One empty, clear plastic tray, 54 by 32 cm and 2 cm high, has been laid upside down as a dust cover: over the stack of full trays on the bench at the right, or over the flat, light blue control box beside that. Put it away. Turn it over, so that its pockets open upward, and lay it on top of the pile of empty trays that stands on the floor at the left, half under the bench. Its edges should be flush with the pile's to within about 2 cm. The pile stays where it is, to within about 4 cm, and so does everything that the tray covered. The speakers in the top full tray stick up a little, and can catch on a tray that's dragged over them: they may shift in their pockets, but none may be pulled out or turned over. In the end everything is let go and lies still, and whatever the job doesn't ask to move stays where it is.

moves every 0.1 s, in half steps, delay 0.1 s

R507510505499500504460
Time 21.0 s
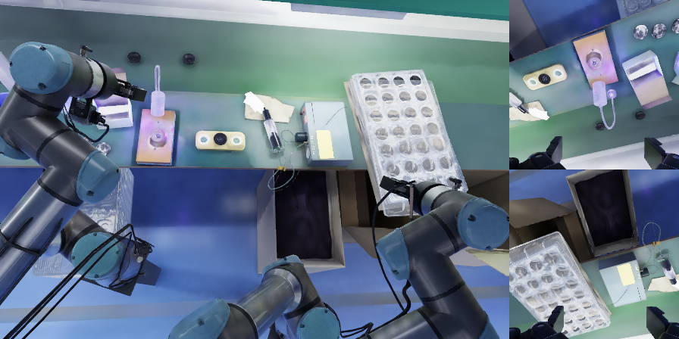C569 R614693312514587548404501527088 L443693364515587547405500531088

R515522508498498510460
R537554519498496527460
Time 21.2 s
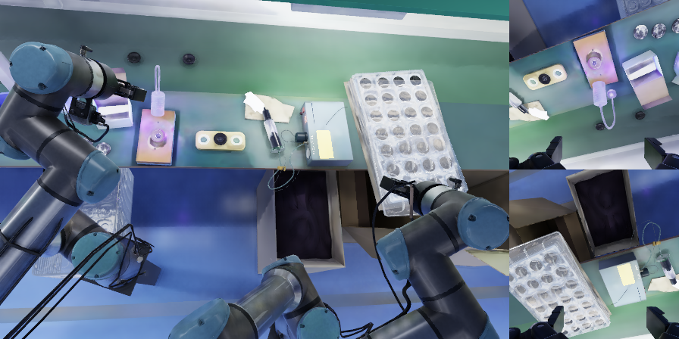C569 R614694312514587547404501527088 L443693364515587547405500531088

R557584530496492541490
R584616517501492561463
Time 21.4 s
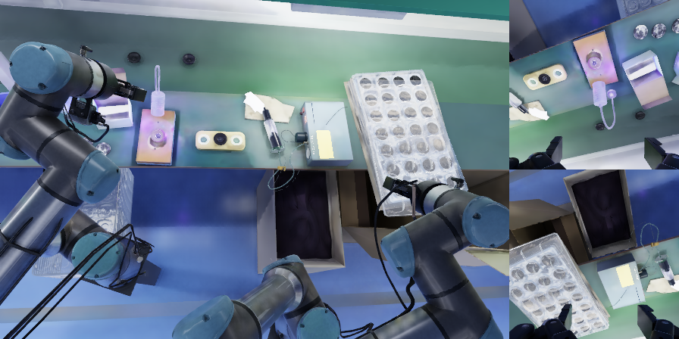C569 R616696313510588547404497527065 L443693364515587547405500531088

R606640504503492574478
R621648471510496581489
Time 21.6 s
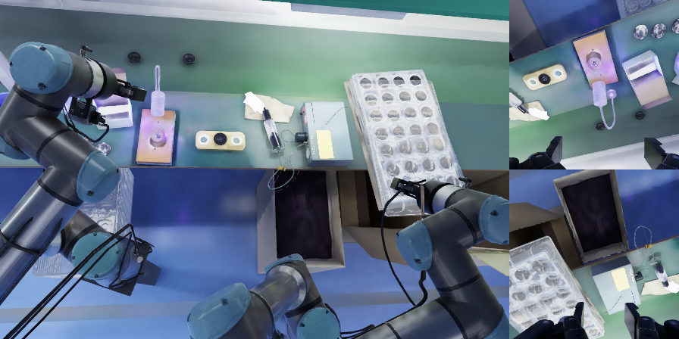C569 R620703314499589546404486525047 L443693364515587547405500531088

R631650441517500586489
R639644420526506587500
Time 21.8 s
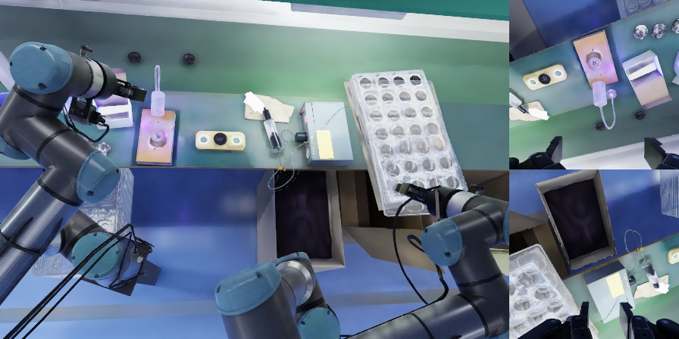C569 R627712313483587547408470523036 L443693364515587547405500531088

R644640407531512586500
R650636410537520585500
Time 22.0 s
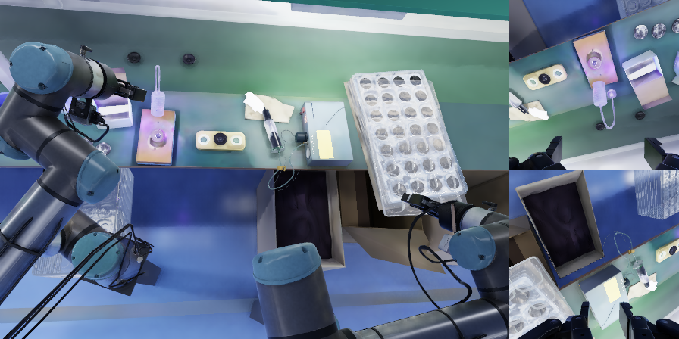C569 R635721309468580550415452522036 L443693364515587547405500531088

R653636418543528584500
R658640447547538584500
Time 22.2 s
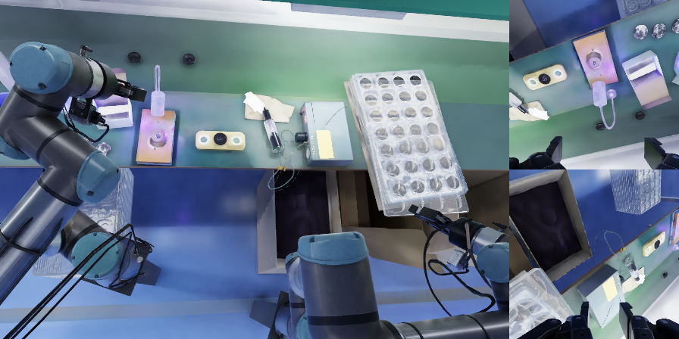C569 R644730304456570557426436521036 L443693364515587547405500531088

R662646475551546583500
R662652499551554579500
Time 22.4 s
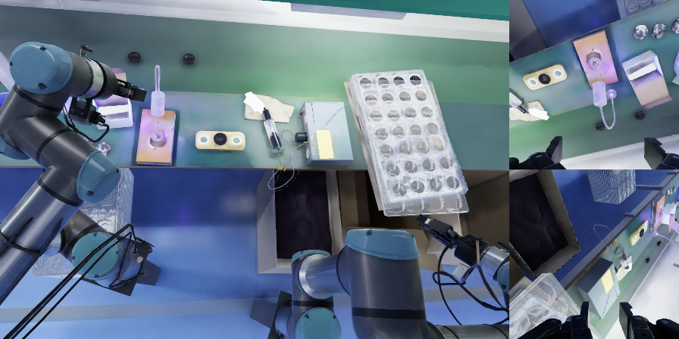C569 R654738300449555566440422519036 L443693364515587547405500531088

R664660513550562575500
R654664529547566570500
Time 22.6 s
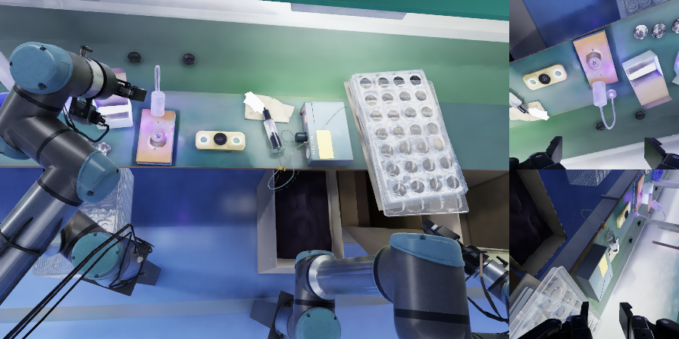C569 R663746300449539577456411516036 L443693364515587547405500531088

R646668538542570564500
R624656531535564555500
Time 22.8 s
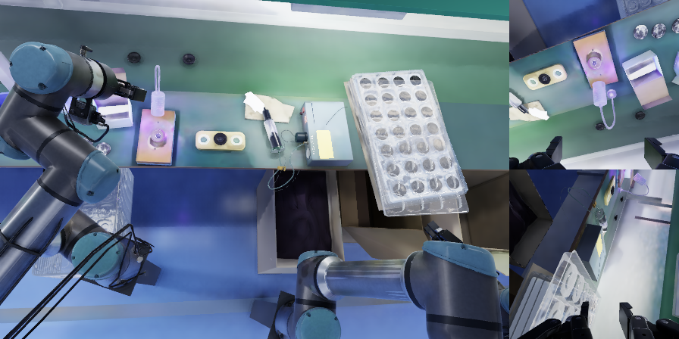C569 R673756301455523586472405511036 L443693364515587547405500531088

R607644522528558548500
R580614508520546537500
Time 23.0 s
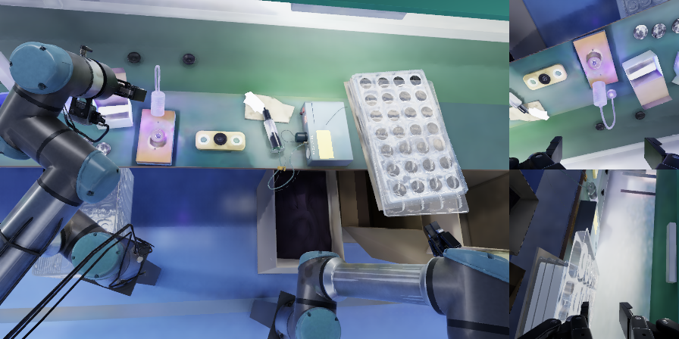C569 R681765304466511593485401506036 L443693364515587547405500531088

R558588497514534526500
R538558494509522517500
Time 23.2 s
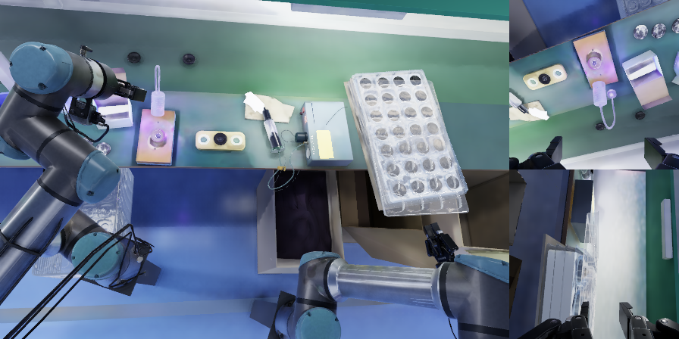C569 R686773304475504597494400503036 L443693364515587547405500531088

R521534495503512510500
R512518496503506506500
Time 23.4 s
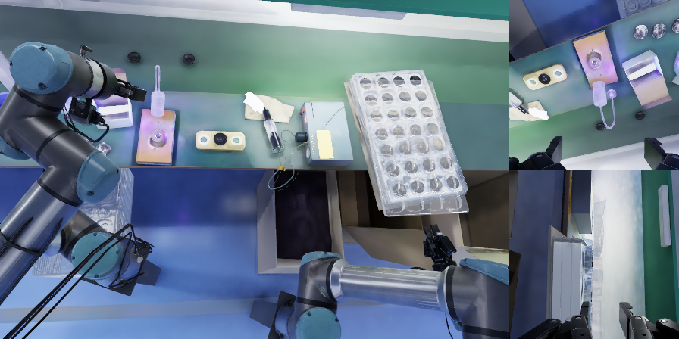C569 R689777304480501598499400501036 L443693364515587547405500531088

R506508497
R504504497
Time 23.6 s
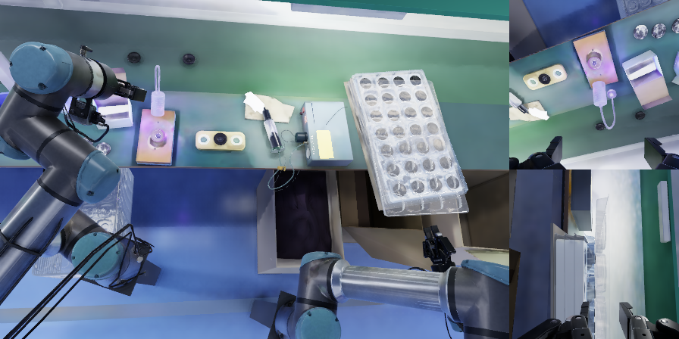C569 R689778304481500598500400500036 L443693364515587547405500531088

hold
hold
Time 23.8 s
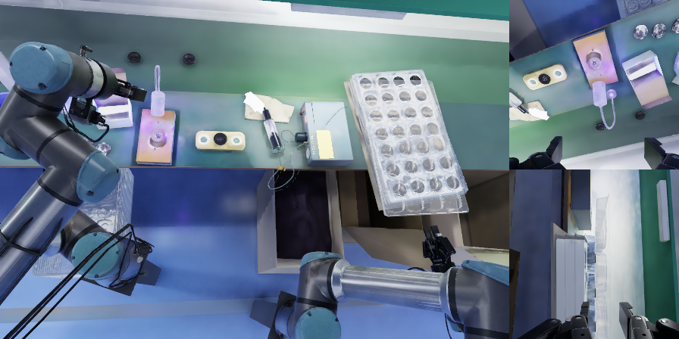C569 R690778304482500598500400500036 L443693364515587547405500531088

hold
hold
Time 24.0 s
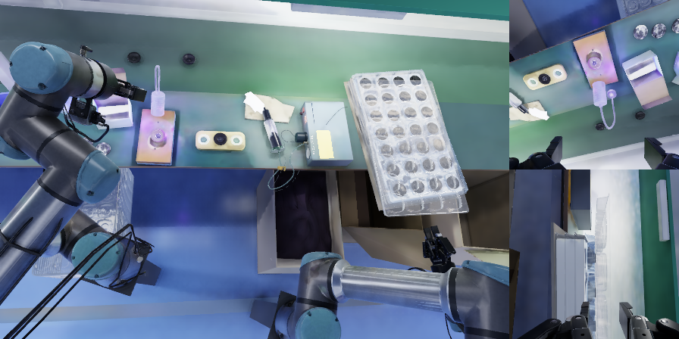C569 R690779304482500598501400500036 L443693364515587547405500531088

hold
hold
R496498515 L498506498496496499472
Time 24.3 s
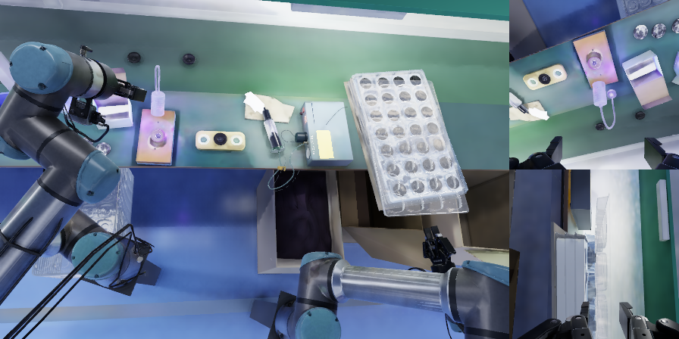C569 R690779304482499598501400500036 L443693364515587547405500531088

R494496529 L495512497491490497472
R489494558 L487526492480478491472
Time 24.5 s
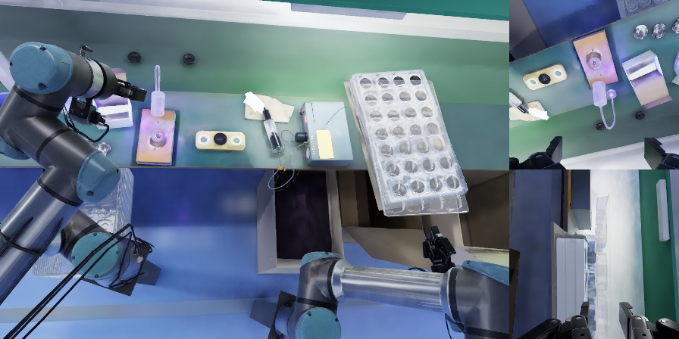C569 R690779304482499598501400500036 L442694364515587547405500530088

R484492583 L478536489470464486490
R481492598 L469548483457450482487
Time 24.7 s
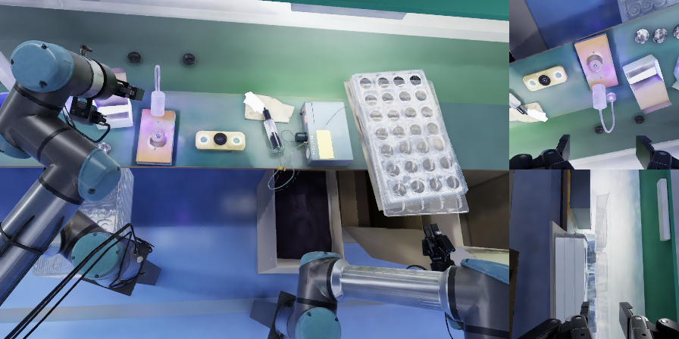C569 R689779307482500598501400500036 L442695364515588545404503527067

R478494607 L462556476448438478500
R482496592500500498464 L459560470442430477500
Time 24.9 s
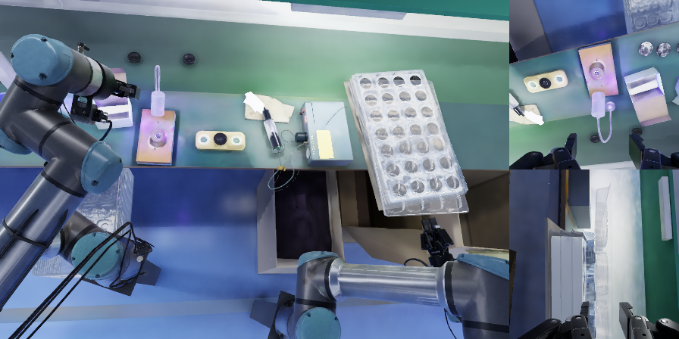C569 R689778312482500598501400500036 L440698363514591539402508517060

R483496575500500498464 L458560464438424475500
R488498550500500498464 L457556460436422476500
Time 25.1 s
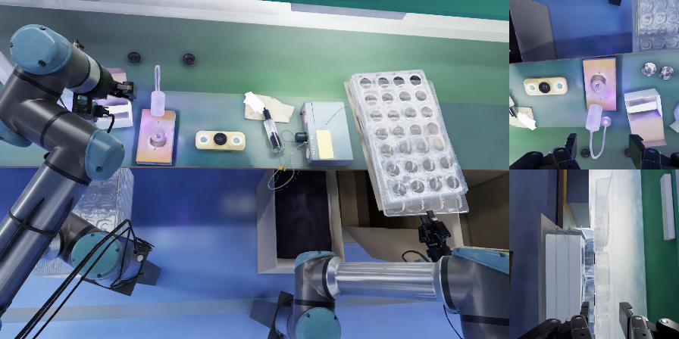C569 R687778318482500598500400500036 L438702361514594530401514502060

R493498531 L459552458436420476500
R495498517500500500479 L463544455436418477500
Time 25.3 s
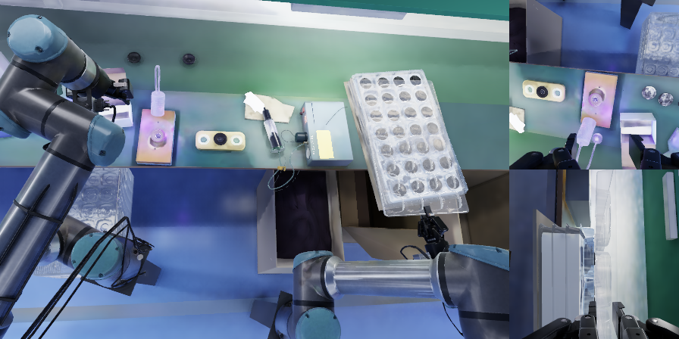C569 R687778322482500598500400500020 L435705359515597519403518484060

R497498509500500500481 L465538455436418477500
R499498504500500500481 L469532454436418479500
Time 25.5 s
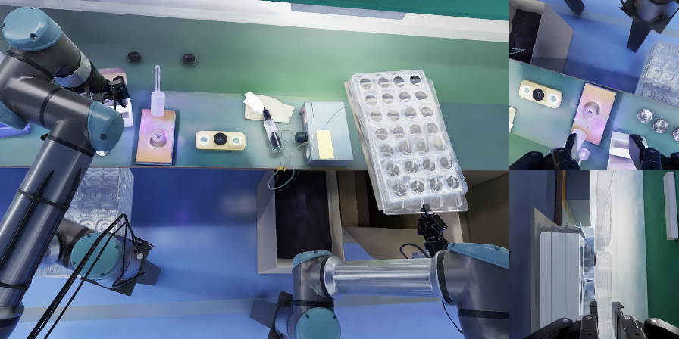C569 R686778323482500598500400500019 L433708356517598509408519466060

R498498502500500500481 L471526454436418479500
R498486502 L473520456436418481500
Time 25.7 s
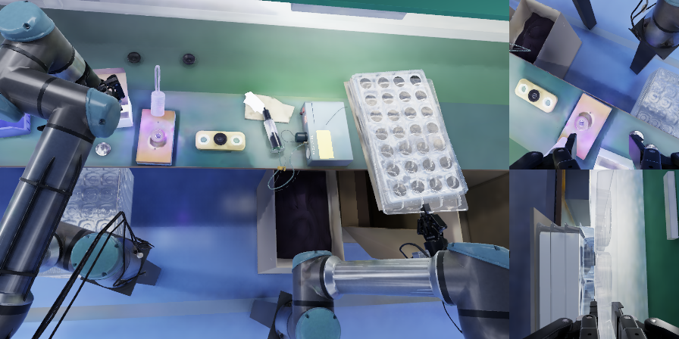C569 R686778323482500598500400500019 L431710354521598499416517448060

R498476500 L475514457434418482500
R498444498500498500490 L478508459434418482500
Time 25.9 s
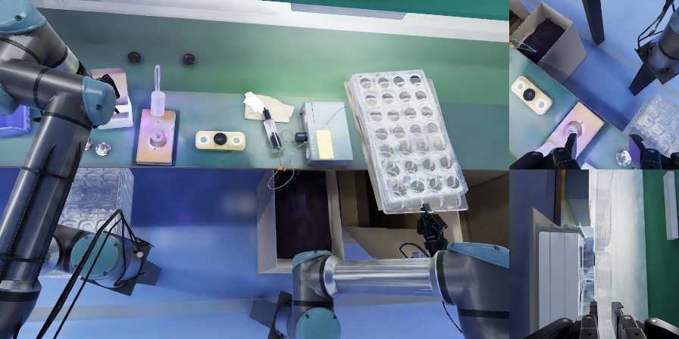C569 R686778323482500598500400500019 L429712351526596490427512433060

R499414496500496500490 L480504461434418482500
R497372490498486502490 L480498465433418484500
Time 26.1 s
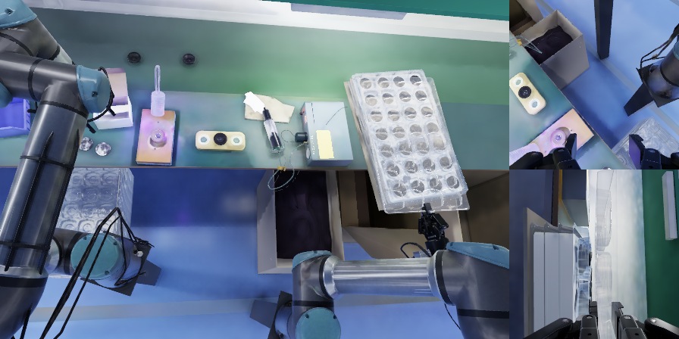C569 R686775323482500598500400500019 L427713348532593481440504420060

R496338484498478502490 L483492468433420484500
R489324479499466506490 L484486472431420484500
